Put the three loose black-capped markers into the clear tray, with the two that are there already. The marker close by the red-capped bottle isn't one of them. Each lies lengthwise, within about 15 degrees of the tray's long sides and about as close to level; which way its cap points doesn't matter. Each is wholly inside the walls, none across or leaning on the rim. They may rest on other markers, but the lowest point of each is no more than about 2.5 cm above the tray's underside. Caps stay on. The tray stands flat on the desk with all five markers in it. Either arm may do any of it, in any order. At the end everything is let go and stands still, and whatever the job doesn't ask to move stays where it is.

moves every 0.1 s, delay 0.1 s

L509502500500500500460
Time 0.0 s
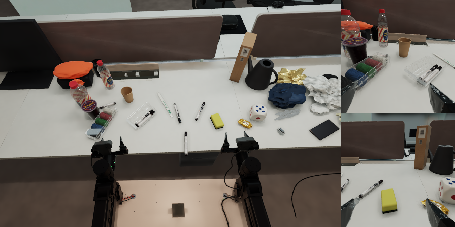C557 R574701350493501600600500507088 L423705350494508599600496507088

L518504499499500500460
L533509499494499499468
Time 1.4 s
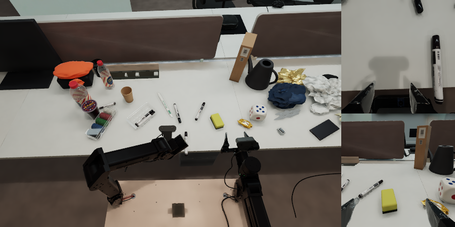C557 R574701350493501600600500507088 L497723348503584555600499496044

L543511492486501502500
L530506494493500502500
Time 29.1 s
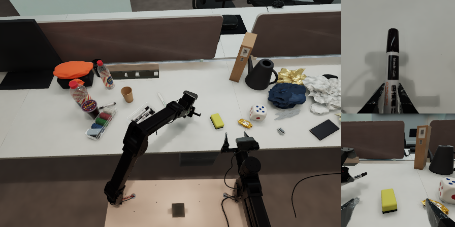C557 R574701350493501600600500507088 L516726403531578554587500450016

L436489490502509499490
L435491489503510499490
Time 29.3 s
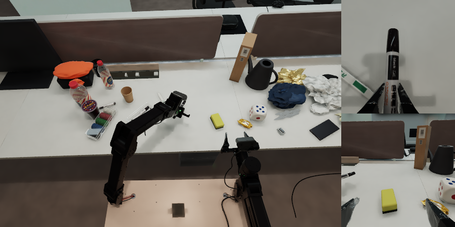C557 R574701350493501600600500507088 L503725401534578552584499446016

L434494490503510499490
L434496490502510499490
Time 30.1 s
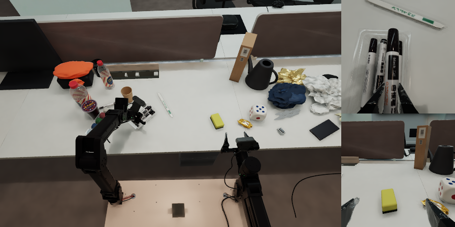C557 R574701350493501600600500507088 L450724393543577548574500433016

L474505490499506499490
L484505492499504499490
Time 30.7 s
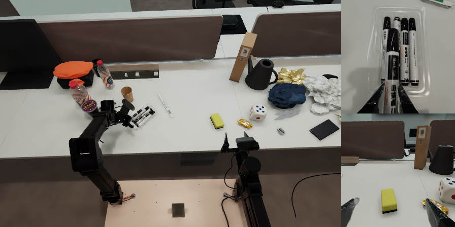C557 R574701350493501600600500507088 L441726391544577546572501430016

L504499498
L504499498
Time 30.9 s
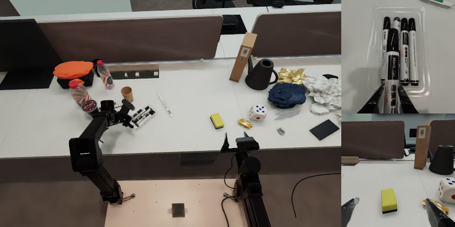C557 R574701350493501600600500507088 L441726391545577546571500430016

L503500498
L502500498
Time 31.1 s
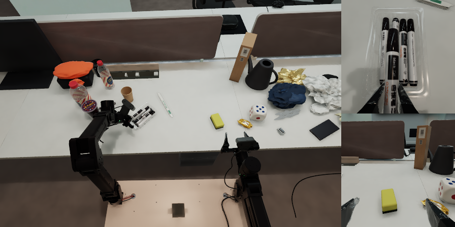C557 R574701350493501600600500507088 L442726390546576546571500430016

hold
hold
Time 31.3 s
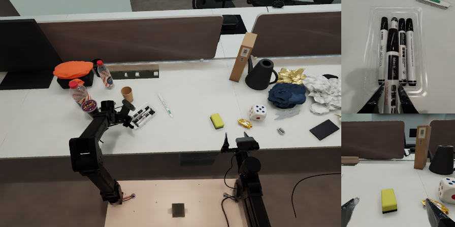C557 R574701350493501600600500507088 L442726390546576546571499430016

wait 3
L503500503
L506500506
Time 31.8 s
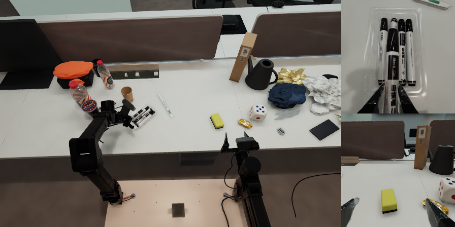C557 R574701350493501600600500507088 L442726390546576546571500429016

L513500512
L518501517499498501490
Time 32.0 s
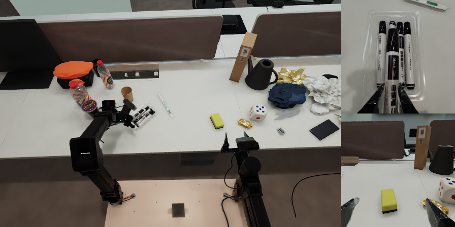C557 R574701350493501600600500507088 L445725392547575545570499428016

L521504520499497501490
L521506522499496501490
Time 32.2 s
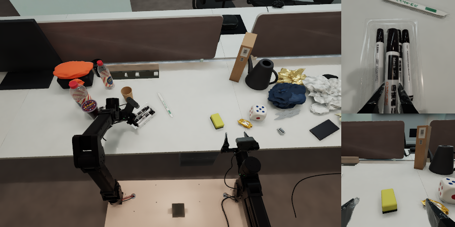C557 R574701350493501600600500507088 L449725394547576545570499428016

L515514518500497501490
L510521514
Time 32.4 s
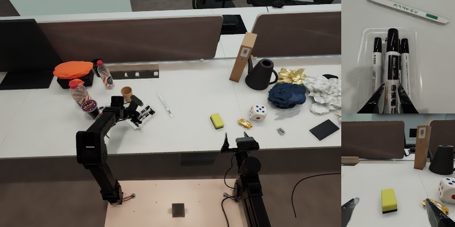C557 R574701350493501600600500507088 L454727399547576545570499429016

L502523509
L499522505
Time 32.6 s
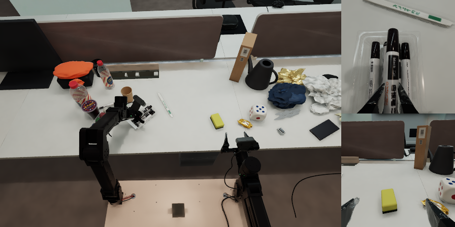C557 R574701350493501600600500507088 L455731400547576546570499429016

L497516503
L497512503
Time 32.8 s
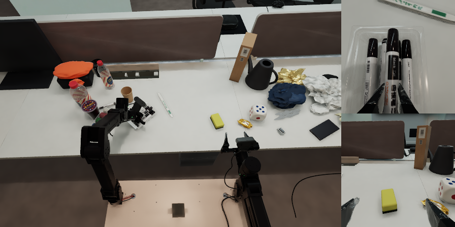C557 R574701350493501600600500507088 L455734400547576546571499429016

L496507502
L496505502
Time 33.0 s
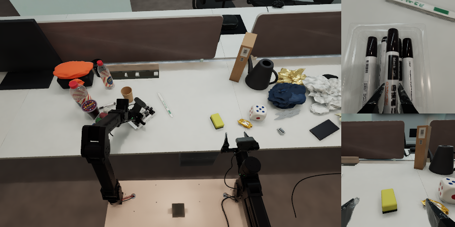C557 R574701350493501600600500507088 L455735400547576546571499429016

L497503501
L497503501
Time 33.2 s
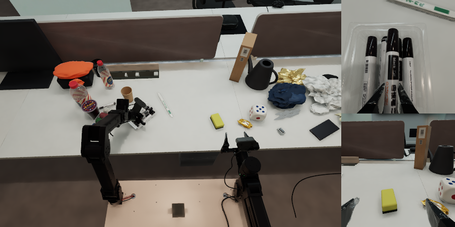C557 R574701350493501600600500507088 L455735400547575546571499429016

L496503501
L496503501
L497503501
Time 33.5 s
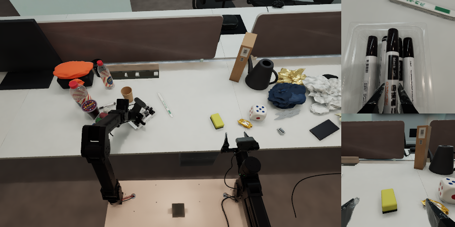C557 R574701350493501600600500507088 L455735401546576546571500429016

L498502501
hold
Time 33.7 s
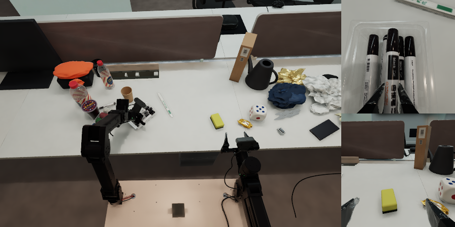C557 R574701350493501600600500507088 L455736401546576546571500430016

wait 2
L500501500499499500514
L500501500499499500507
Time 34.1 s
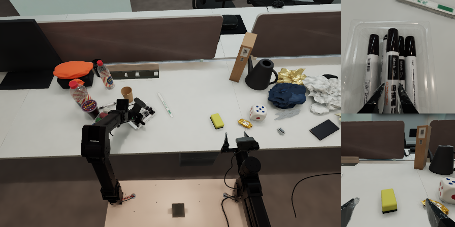C557 R574701350493501600600500507088 L455736401545576546572500430017

hold
hold
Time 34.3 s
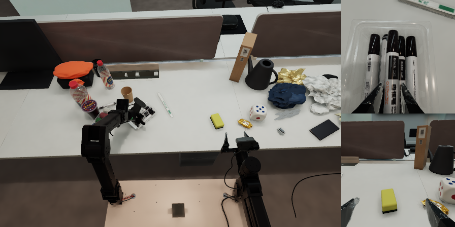C557 R574701350493501600600500507088 L454736401545576547572500431024

hold
hold
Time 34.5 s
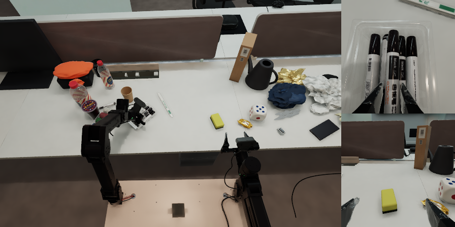C557 R574701350493501600600500507088 L454736401545576547572500431023

hold
L500491499
L500481498
L496461494501500500540
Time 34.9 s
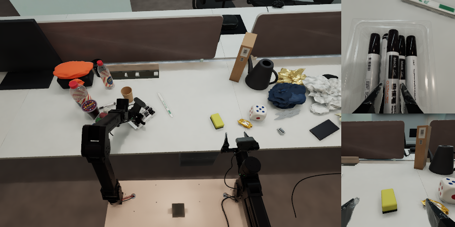C557 R574701350493501600600500507088 L454735400545577545572499431023

L493445492502501500540
L483454483501501500540
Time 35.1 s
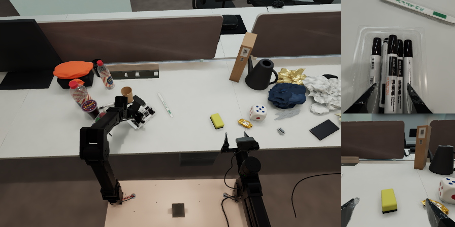C557 R574701350493501600600500507088 L453724400544577547573500431055

L475472473500501500533
L480489474499501499520
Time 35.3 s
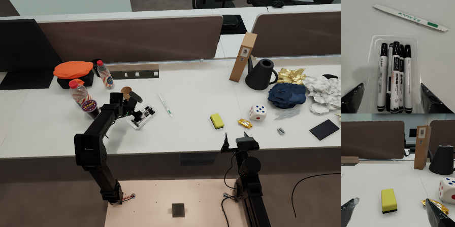C557 R574701350493501600600500507088 L448718395544577547573500432080

L487494482500502499508
L497496491501503499500
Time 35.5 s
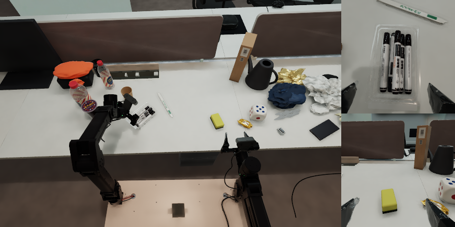C557 R574701350493501600600500507088 L445717392543577547574500432087

L500497496
L502497498
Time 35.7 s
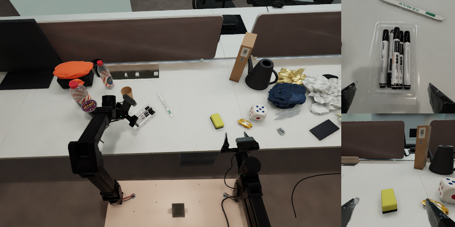C557 R574701350493501600600500507088 L444717391544577546573500432087

L502496499
L502496499
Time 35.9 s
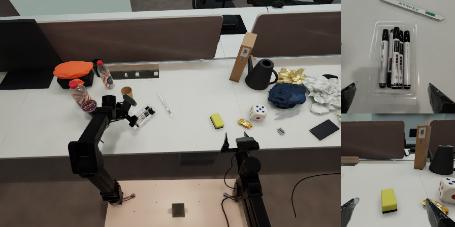C557 R574701350493501600600500507088 L445717391544577546573500431087

L502497499
hold
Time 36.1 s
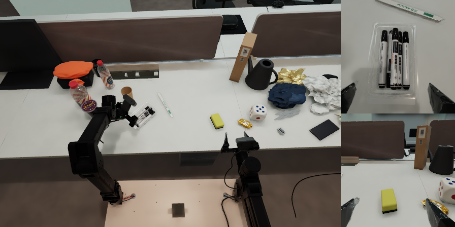C557 R574701350493501600600500507088 L445716391545577546572500431087

hold
hold
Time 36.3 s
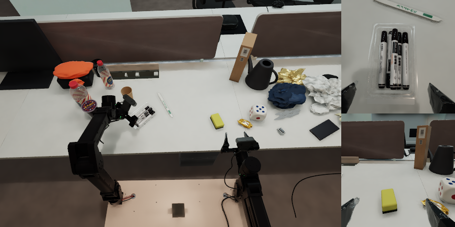C557 R574701350493501600600500507088 L445716391545576546572500431087

hold
hold
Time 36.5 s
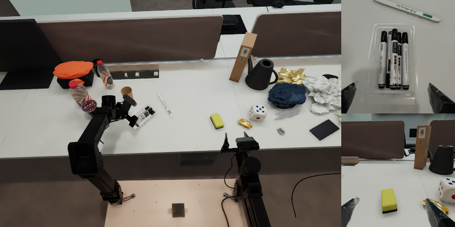C557 R574701350493501600600500507088 L445716391545576546572500431087

hold
hold
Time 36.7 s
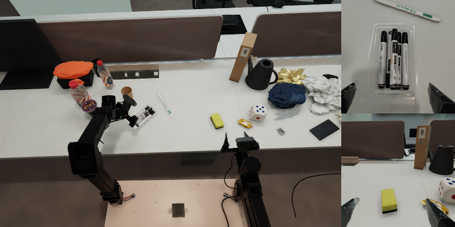C557 R574701350493501600600500507088 L445716391545576546572500431087

hold
hold
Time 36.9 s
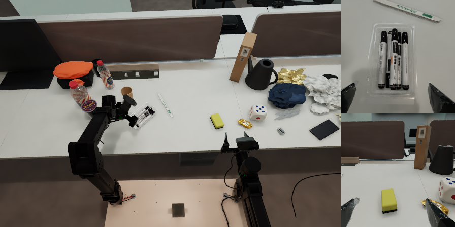C557 R574701350493501600600500507088 L445716391545576546572500431087

hold
hold
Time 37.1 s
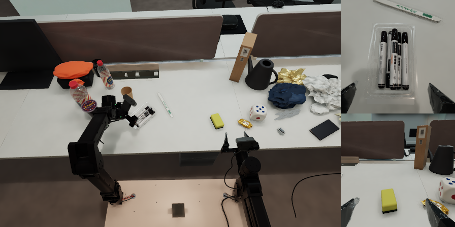C557 R574701350493501600600500507088 L445716391545576546572499431087

hold
hold
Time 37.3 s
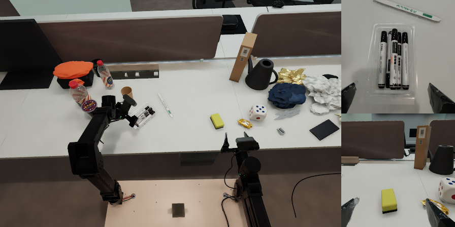C557 R574701350493501600600500507088 L445716391545576546572500431087

done
